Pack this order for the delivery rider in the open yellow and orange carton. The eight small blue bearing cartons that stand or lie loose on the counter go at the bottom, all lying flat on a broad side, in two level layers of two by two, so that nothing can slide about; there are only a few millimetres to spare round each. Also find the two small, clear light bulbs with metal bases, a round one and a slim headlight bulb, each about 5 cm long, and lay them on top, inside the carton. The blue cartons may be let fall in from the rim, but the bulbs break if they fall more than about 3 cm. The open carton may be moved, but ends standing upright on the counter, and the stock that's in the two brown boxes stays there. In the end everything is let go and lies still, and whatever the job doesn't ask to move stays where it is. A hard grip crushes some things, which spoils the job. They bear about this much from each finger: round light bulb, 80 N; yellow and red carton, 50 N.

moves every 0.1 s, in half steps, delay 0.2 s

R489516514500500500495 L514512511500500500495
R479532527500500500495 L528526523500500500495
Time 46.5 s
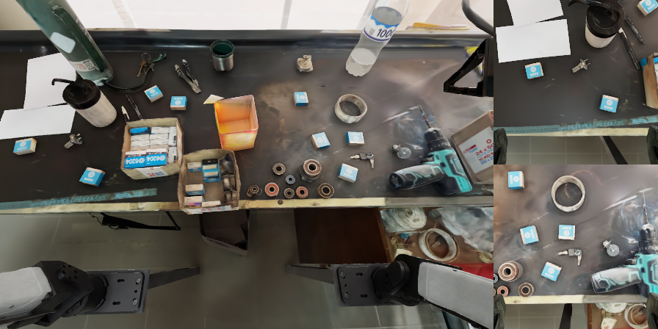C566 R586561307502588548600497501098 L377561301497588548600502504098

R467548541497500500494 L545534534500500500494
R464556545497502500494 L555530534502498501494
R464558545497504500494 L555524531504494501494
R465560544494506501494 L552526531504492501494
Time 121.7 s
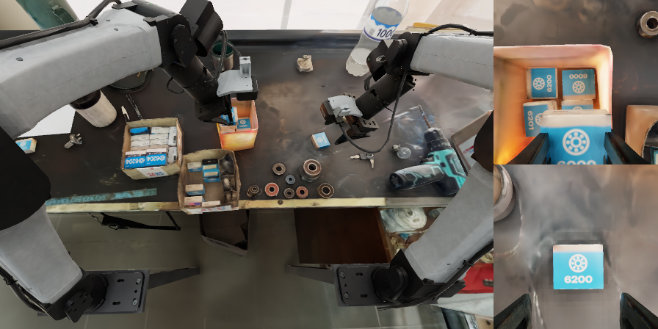C566 R559627327457590493475496597062 L492611328543590507512502401037

R478532495 L489524491495500503500
R480528497 L488526490495500503500
R483522499 L489524491495500503500
R483520499 L488524490495500503500
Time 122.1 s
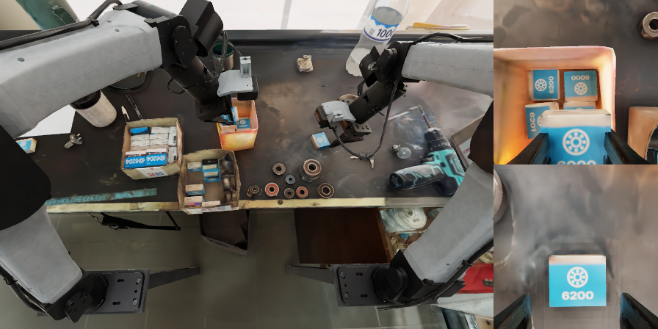C566 R557631326457590493475496597062 L493611328544590507512502401037

R483522499 L488522493495500503500
R481524498 L486524492495500503500
R483522496 L488524493495500503500
R484516497 L488522493495500503500
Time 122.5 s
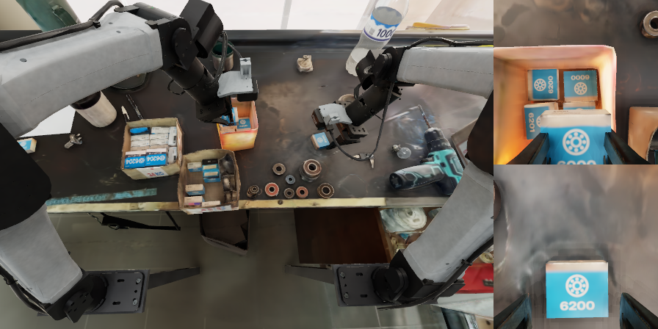C566 R556633326457590493475496597062 L493612328544590507512502401037

R487512500 L486522492495500503500
R488510503 L488520493495500503500
R488510503 L486520492495500503500
R488508503 L491514492
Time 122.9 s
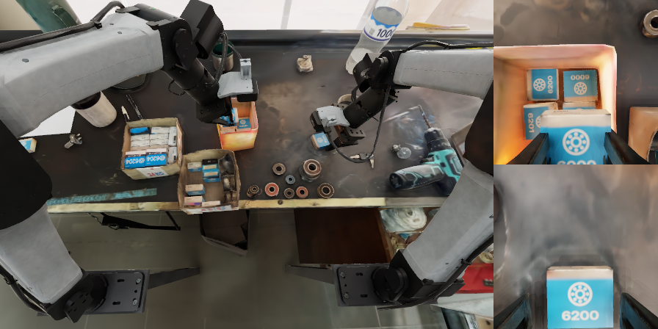C566 R556635325457590493475496597062 L493612328544590507512502401037

R492506501 L494510495
R496502502 L496504499
L496502499
hold
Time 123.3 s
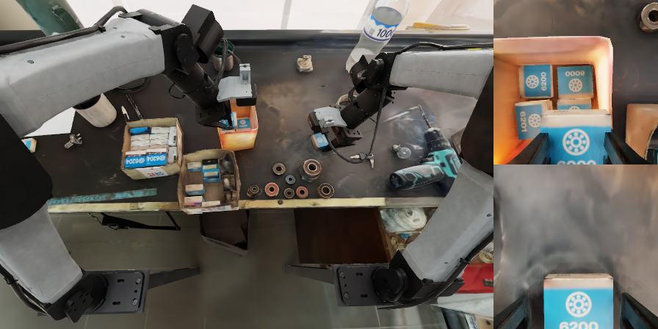C566 R554636325457590492475497597062 L492614327543590505511500401037

hold
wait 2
R499500502500498500492 L497500500500498500540
R499500502500498500492 L497500500500498500540
R499498502501498498484 L499500502500498500540
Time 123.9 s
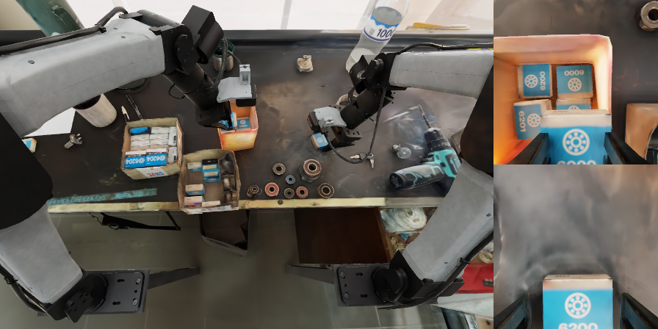C566 R554636325457590492476497597060 L492615327542590505511500401046

R500496503501498498484 L500496503500498500523
R502496504501500498484 L500496503501498498512
R502496504503500500484 L500496503
R502496507503500500484
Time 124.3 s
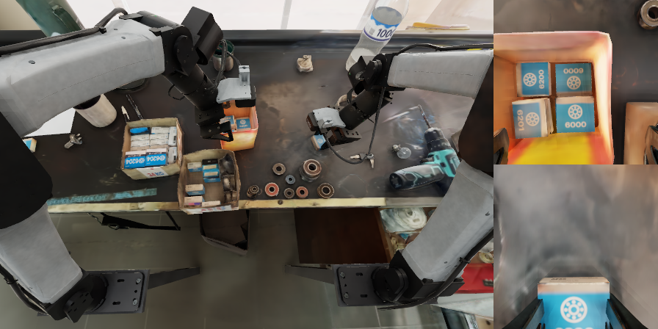C566 R554636325457590491475498597039 L491615327542591504511500401097

R502496504501500498484
R502496504501500498492
R501496506503500500492
R501496506503500500492
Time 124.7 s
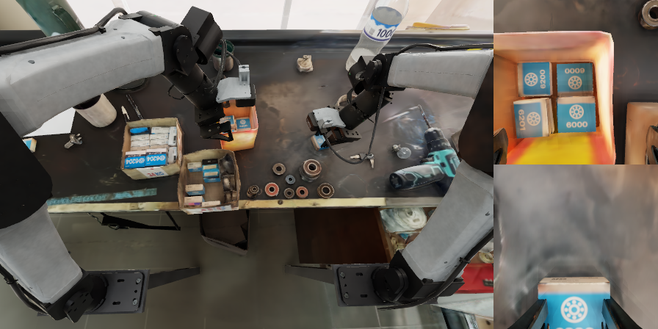C566 R554636325457590491475497597036 L491615327542590505511500401097

R502496504
R502496501 L500496500
L500496500
L501496498
L502496501
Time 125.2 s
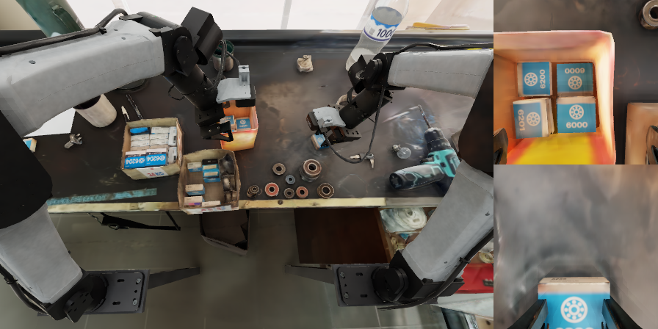C566 R554636326457590492475497597036 L491615327542590505512500401097

L502494501
L502494501
L502494501
L502494501
L502494501
L502494501
L502494501
R490478500500500500507 L487476500500500500495
R477460500 L473458499500500500495
R459436503 L452446500503496500494
R446418510 L440434508508494496494
R444416512506502502500 L436438503508492496494
R443422511504506501500 L427462495505488497494
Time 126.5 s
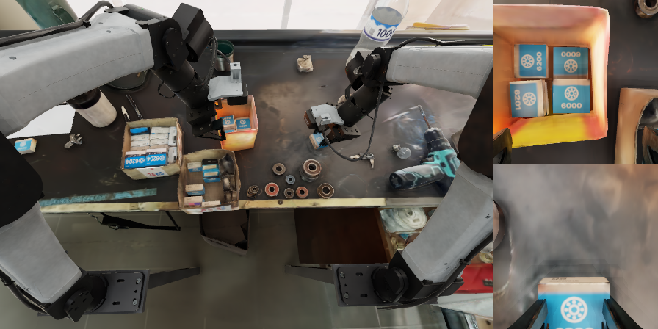C566 R551631325458590490474499596037 L485612326541591504516497401091

R438428507502510501500 L422486486500484500494
R432428505500512503500 L416500484497482500494
R451446504500510503500 L445502489499488502494
R448450504500512503500 L445504492500486500494
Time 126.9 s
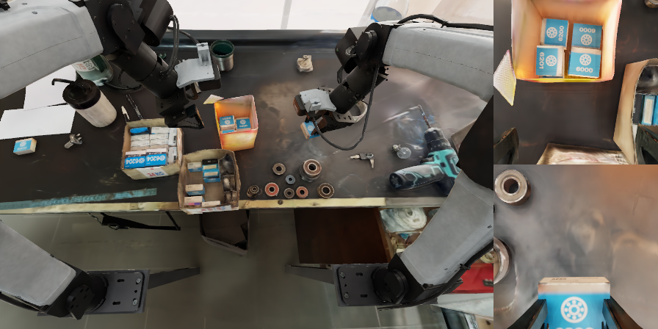C566 R543621326458590492474497596037 L474604326542590510524500403083

R438450504499512502500 L438508491500482500494
R421444503500512503500 L418512488499476502494
R442458502500510503500 L442508492499482502494
R443470501496514502500 L446510490499480502494
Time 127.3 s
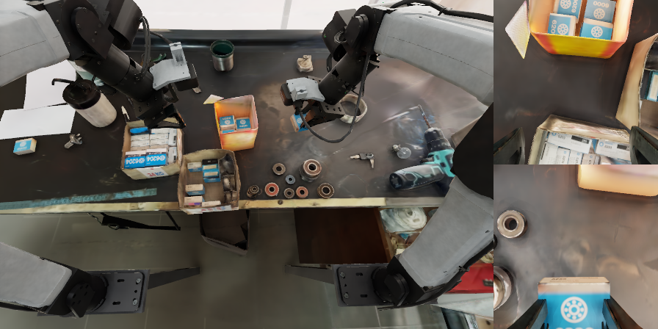C566 R532613327458590494477496597037 L461604325541590515535500407073

R435474501496514502500 L441516491499478502494
R417472505497514500500 L420520487496470502495
R437488498494512501500 L442516492496478502500
R442506499491512498500 L442516492497478503500
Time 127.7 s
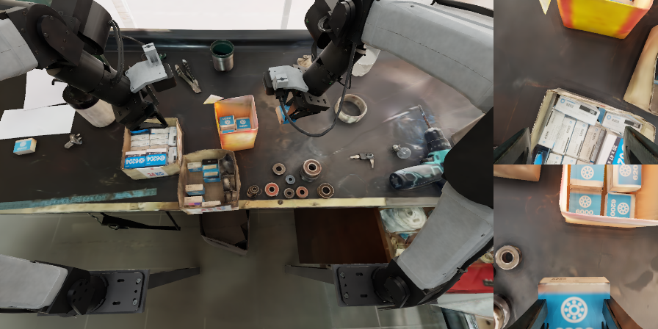C566 R524607327457590497481494598037 L453605325539590520545500411065

R438516501490514497500 L434522493497474503500
R432514505490512497500 L423522490497470503500
R433522500491510498500 L419524489497468503500
R443530501493510497500 L418524488497466503500
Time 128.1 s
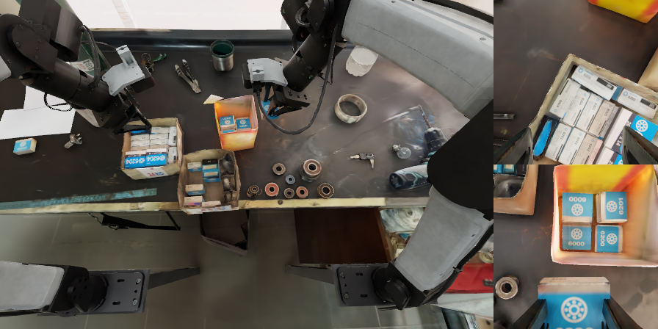C566 R511603327455590499485493599037 L440606324536590526559499419063

R455534502493510497500 L425524488495468503500
R464534507494508498500 L423524487495468503500
R472534506496506499500 L420526487495466503500
R481532508 L426524487496468505500
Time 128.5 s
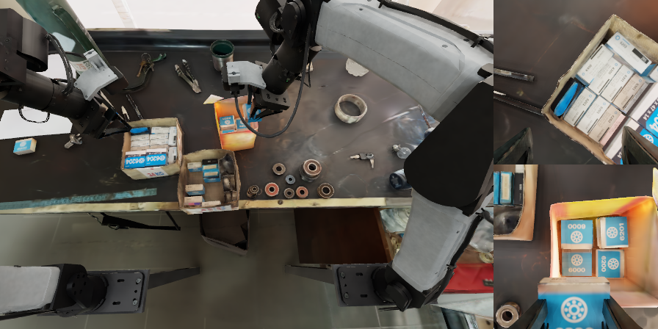C566 R503605326456590499487495599037 L428608323532589531571499430063

R488528503 L425524488496468505500
R491530498494502495500 L420524487495466503500
R493530499494502495500 L426524487495468503500
R493530499494502495500 L424526485495468503500
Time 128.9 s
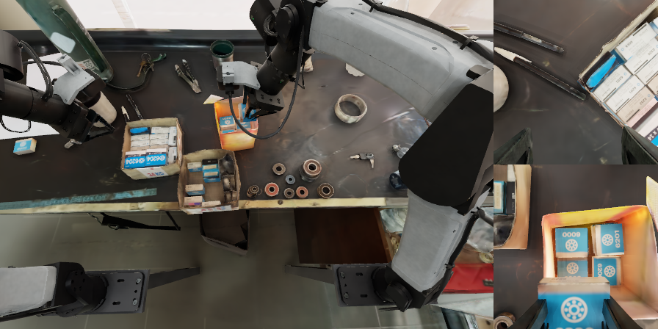C566 R500606327455589500489494599037 L416610323526589537582499443063

R493528499495500496500 L422530486496466502500
R493524499 L424528485494468501500
R494520501 L424532483492468501500
R496510502 L423536484492468501500
